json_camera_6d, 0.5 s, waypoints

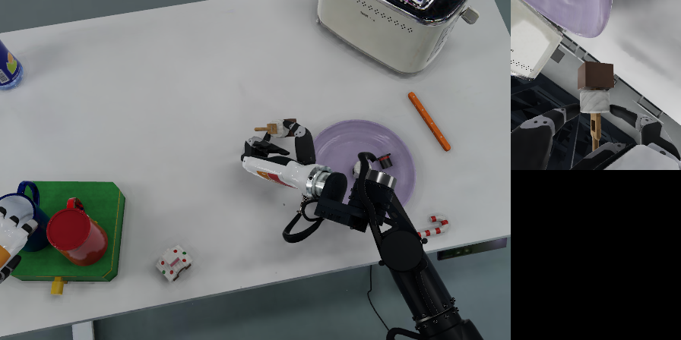R 38 -70 965, -8 -80 60, -76 43 48, 32, tips -8 104 204, -9 159 209, -16 119 145, -37 124 145, -55 128 144. L -337 110 780, -3 13 99, 51 -85 12, 32, tips -16 117 185, -11 178 186, 1 134 131, 21 141 129, 39 150 128. Camera 948, 0 -37 -93
{"right": {"position": [0.038, -0.070, 0.965], "rotation": [0.642, 0.419, 0.642, -0.763, 0.432, 0.481], "gripper": 0.032, "thumb": [-0.008, 0.104, 0.204], "index": [-0.009, 0.159, 0.209], "middle": [-0.016, 0.119, 0.145], "ring": [-0.037, 0.124, 0.145], "little": [-0.055, 0.128, 0.144]}, "left": {"position": [-0.337, 0.110, 0.780], "rotation": [-0.857, -0.513, 0.037, 0.514, -0.849, 0.123], "gripper": 0.032, "thumb": [-0.016, 0.117, 0.185], "index": [-0.011, 0.178, 0.186], "middle": [0.001, 0.134, 0.131], "ring": [0.021, 0.141, 0.129], "little": [0.039, 0.150, 0.128]}}

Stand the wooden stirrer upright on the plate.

{"right": {"position": [0.030, -0.027, 0.949], "rotation": [0.382, 0.647, 0.660, -0.909, 0.393, 0.141], "gripper": 0.000, "thumb": [-0.008, 0.104, 0.204], "index": [-0.009, 0.160, 0.209], "middle": [-0.016, 0.119, 0.145], "ring": [-0.037, 0.124, 0.145], "little": [-0.055, 0.128, 0.144]}, "left": {"position": [-0.337, 0.110, 0.779], "rotation": [-0.858, -0.513, 0.037, 0.513, -0.850, 0.123], "gripper": 0.038, "thumb": [-0.016, 0.119, 0.185], "index": [-0.011, 0.177, 0.185], "middle": [0.001, 0.134, 0.131], "ring": [0.021, 0.141, 0.129], "little": [0.039, 0.150, 0.128]}}
